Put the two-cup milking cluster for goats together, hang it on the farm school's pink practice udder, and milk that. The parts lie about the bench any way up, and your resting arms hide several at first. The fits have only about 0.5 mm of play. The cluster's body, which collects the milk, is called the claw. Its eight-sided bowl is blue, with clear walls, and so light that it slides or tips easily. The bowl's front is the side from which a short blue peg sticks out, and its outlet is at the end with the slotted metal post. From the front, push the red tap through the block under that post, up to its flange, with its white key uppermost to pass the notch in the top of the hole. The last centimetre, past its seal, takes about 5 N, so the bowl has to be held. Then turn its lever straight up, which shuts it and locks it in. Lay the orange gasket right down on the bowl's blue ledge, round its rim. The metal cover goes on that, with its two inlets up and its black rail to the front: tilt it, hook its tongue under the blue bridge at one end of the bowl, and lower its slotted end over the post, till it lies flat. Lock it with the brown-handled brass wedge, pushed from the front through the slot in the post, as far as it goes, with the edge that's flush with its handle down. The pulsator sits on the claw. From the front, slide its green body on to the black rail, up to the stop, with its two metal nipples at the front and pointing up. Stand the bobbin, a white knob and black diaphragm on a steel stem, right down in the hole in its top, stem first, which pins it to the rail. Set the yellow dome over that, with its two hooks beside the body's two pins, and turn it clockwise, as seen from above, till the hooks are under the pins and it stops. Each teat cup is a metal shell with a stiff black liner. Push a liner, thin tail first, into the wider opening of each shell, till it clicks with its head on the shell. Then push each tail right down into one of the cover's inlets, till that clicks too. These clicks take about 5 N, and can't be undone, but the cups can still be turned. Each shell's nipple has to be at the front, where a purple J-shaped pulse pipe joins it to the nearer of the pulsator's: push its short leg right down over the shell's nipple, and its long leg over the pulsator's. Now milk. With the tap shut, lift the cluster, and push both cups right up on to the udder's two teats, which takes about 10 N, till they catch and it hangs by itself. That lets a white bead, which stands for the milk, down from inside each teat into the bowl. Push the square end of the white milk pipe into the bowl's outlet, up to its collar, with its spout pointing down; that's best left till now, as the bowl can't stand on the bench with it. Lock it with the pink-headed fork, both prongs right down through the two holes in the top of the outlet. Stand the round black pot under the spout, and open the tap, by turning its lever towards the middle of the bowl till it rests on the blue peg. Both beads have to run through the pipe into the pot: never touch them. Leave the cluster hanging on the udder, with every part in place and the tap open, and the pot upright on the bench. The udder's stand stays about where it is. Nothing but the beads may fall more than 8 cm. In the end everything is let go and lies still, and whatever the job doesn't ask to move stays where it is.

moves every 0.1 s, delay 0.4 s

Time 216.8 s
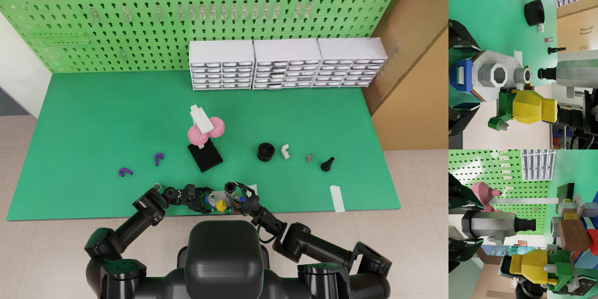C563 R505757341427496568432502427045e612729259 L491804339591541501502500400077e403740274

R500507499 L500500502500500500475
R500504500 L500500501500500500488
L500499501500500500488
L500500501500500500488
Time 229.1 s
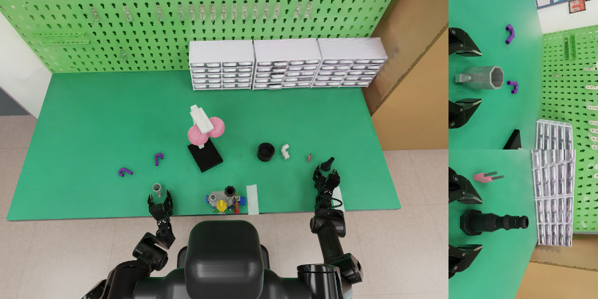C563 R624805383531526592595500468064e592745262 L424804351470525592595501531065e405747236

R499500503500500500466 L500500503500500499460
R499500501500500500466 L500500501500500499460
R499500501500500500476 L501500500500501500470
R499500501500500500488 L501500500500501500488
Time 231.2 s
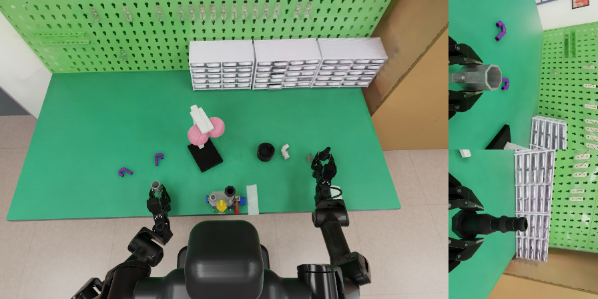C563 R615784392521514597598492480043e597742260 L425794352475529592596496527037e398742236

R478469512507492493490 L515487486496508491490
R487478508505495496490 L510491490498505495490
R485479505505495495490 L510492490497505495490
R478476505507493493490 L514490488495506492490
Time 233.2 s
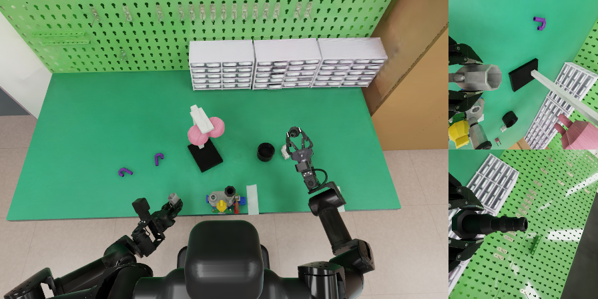C563 R570742398469473591586451515043e600737268 L452774330540551576583445493037e372706238

R471483485508490492490 L518488483494509491490
R475485487507491493490 L517488484495508492490
R474487485507491493490 L517489484495509492490
R472488482508491492490 L518489483494509490490
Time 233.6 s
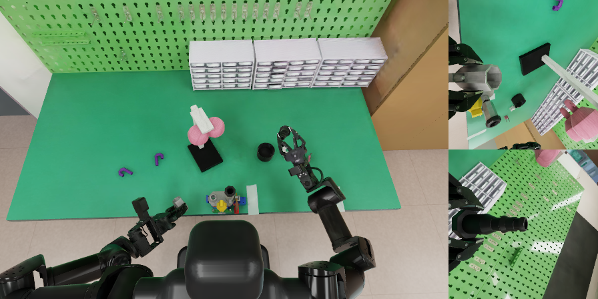C563 R558735394455468584578441519043e600736270 L459769324555549567573433488037e369695247

R475490483507491493490 L516488487495508491490
R475490482507491493490 L517487486495508491490
R473491480508491492490 L520485485495509490490
R476492481507491493490 L518487487496508491490
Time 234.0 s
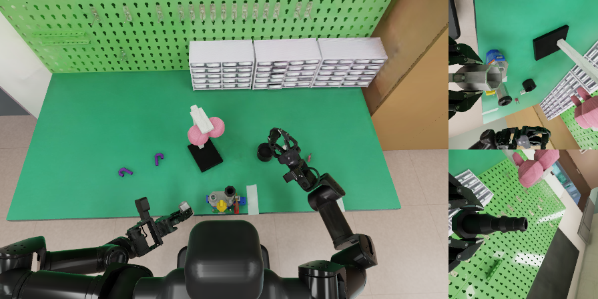C563 R547730387441466573569431523043e601735271 L466764318569545556562423486037e368685258

R477494480507491493490 L518486488496507491490
R475496477508490492490 L521486486494508490490
R478496479507491493490 L519487488495507491490
R480498478507492493490 L520487489496507491490
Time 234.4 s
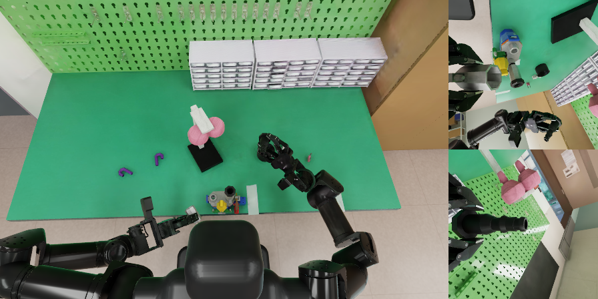C563 R536728379429466561558422524043e602734272 L473759312581539544549414486037e369681261

R478501474508491492490 L524487485494508489490
R481501477506491493490 L522489485494507490490
R482501478506491493490 L525491484495508492490
R481503476507491492490e498501501 L529489484495508491490
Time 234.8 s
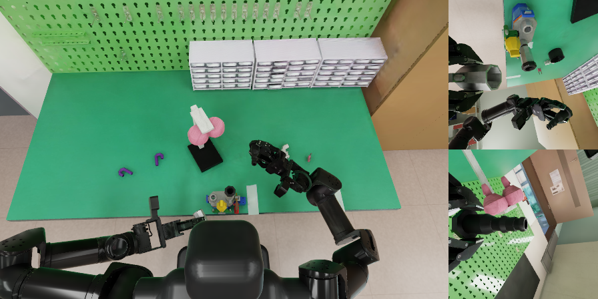C563 R526727370418468548546414522043e602732274 L481753307590530532535407487037e369683262

R480503476507491493490e497502501 L531489483495509491490
R480504477506492494490 L532489483494509491490
R479507476506492493490 L532488484494508491490
R478507474507491493490 L533488484495508490490
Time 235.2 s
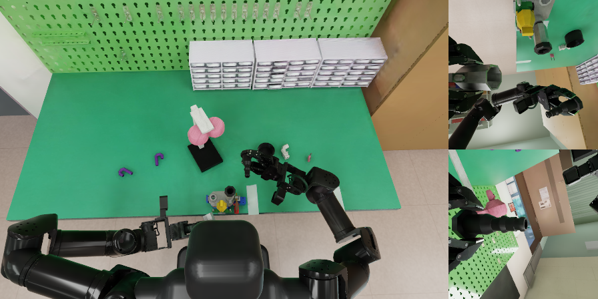C563 R518729360409475534533407519043e603732275 L491748302596519521521403491037e373683273

R487503485504494496490 L520494490497505494490
R487504485504494496490 L509498502498503497490
R482508479506492494490 L504497512498502497490
R479509476506491493490 L504496515500502497490
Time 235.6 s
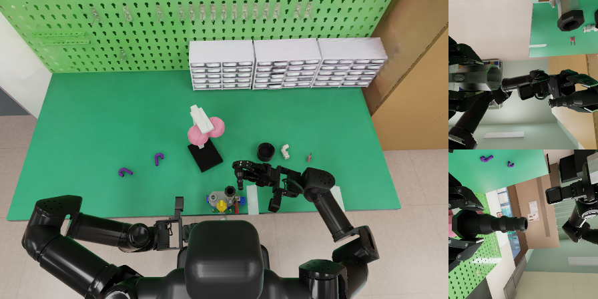C563 R510732350404482520521403513043e602732275 L504743296599506509507400497037e381685288

R487504485504495496490 L502497510
R490503488503496497490 L501499504
R489505487503496497490
R489505487503495497490
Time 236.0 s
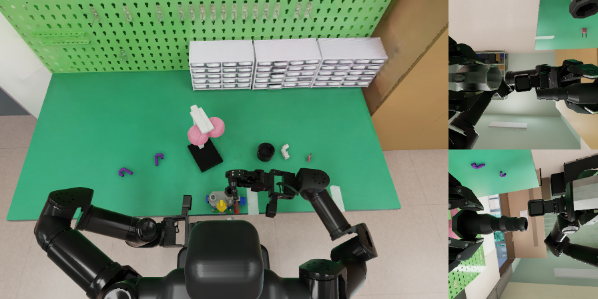C563 R503736342401489510511401508043e601732276 L508741297600501504501400501037e385686294

R491503490502496497490
R493502493502497498490
R494501493502498498490
R495501494502498499490
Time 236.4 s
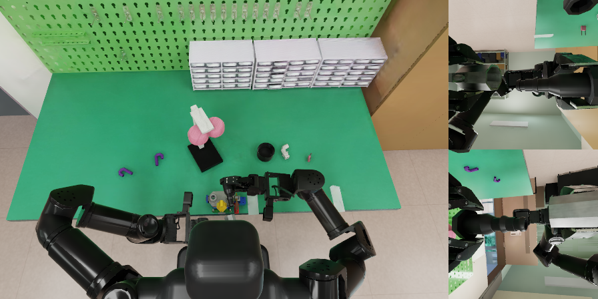C563 R499738337400495503505400504043e600733277 L508741299600500504500400500037e386686295

R495501494501498499490
R495501494501498499490
R496500495501498499490
R497500497
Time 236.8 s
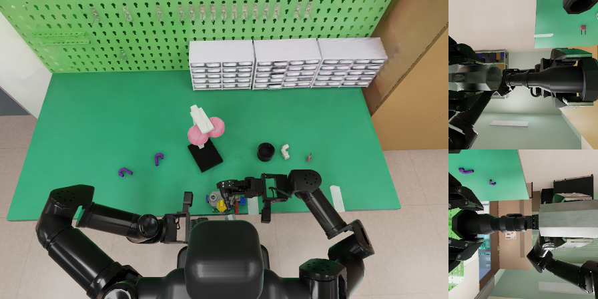C563 R496740334400498499502400501043e599733278 L508741299600500504500400500037e386686295

R499499498
hold
hold
hold
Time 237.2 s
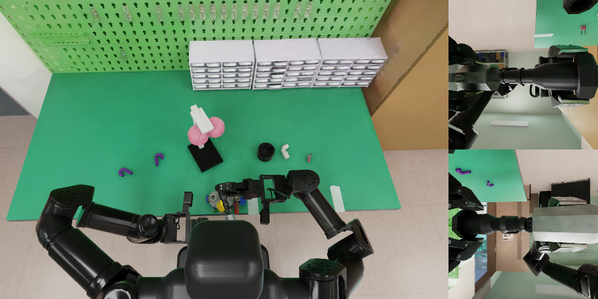C563 R495741332400500497500400500043e599733278 L508741299600500504500400500037e386686295

L499500503
L498500506
L497499508500499500490
L497499509
L495499517
L492499526
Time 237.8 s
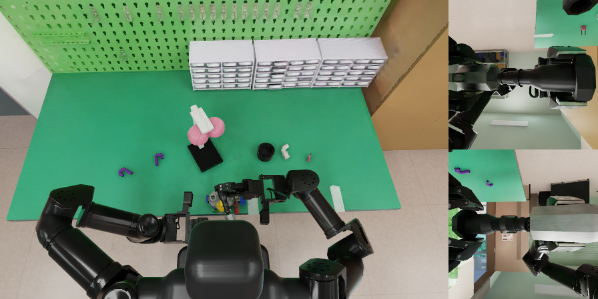C563 R495740332400500497500400500043e599733278 L508741300600500504500400500037e386686295

L491499530
L492499530
L493500527
L494500523
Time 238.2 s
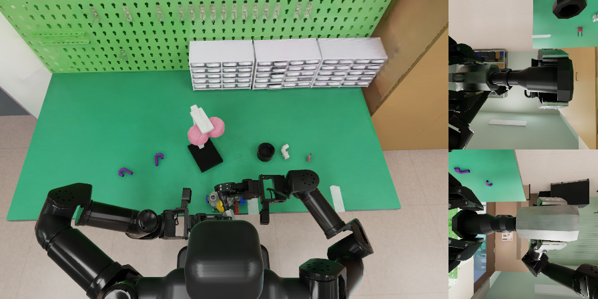C563 R495740332400500496500400500043e599733278 L506741305600500504500400501037e386684295

L496499513
L496500513
L496500513
L496500515
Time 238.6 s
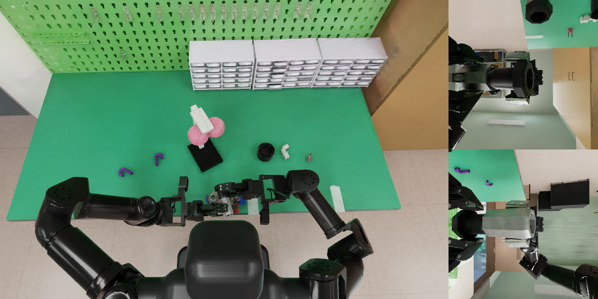C563 R495740332400500496500400500043e599733278 L503741315600500504499400501037e387681296

L498500509
L498500506
L498500506
L498500508
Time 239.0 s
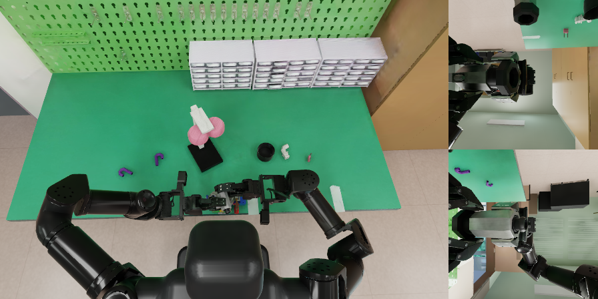C563 R495740332400500496500400500043e599733278 L501741320600500505500400500037e388680297

L497500510
L496500511
L496500512
L497501509
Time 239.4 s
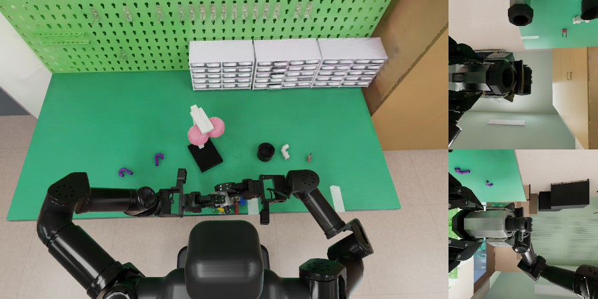C563 R495740332400500497500400500043e599733278 L501741322600500504500400501037e389680298

L498501506
L498501506
L498501506
L498501506
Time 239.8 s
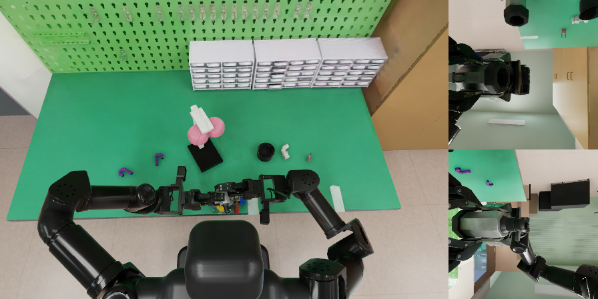C563 R495740332400500497500400500044e599733278 L500741324600499503499400501037e389680299

L498501506
L498501506
L498501506
L498501506
L498501506
L498501506
L498501506
L498501506
R499500499500500500515 L498501506
R499500499500500500515 L498501506
R500500500500500500512 L498500504
R500501502
R500501502
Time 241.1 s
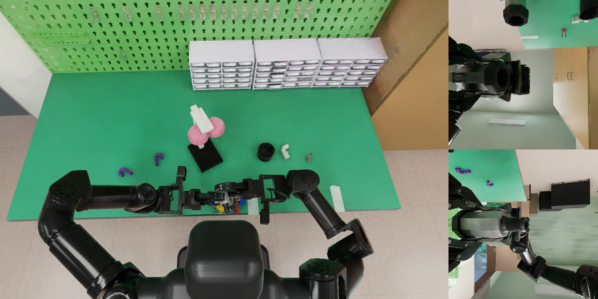C563 R495740332400500497500400500044e599733278 L500741325600499503499400501037e389680299

hold
hold
R515501501
R530500501
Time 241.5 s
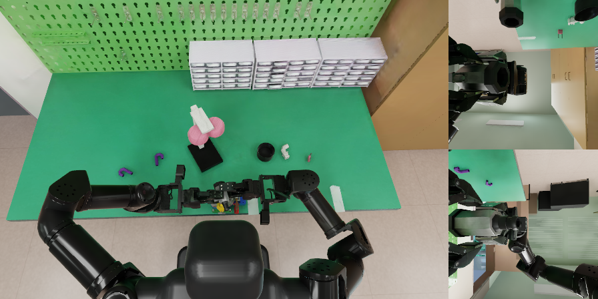C563 R495740332400500496500400500057e599733278 L500741326600500505500400500037e389679299

R530502503
R515503502 L487508497504500506490
R504501500 L474516494509500512490
L479511496507499509490
L479509496507500509490
L473514493509501513490
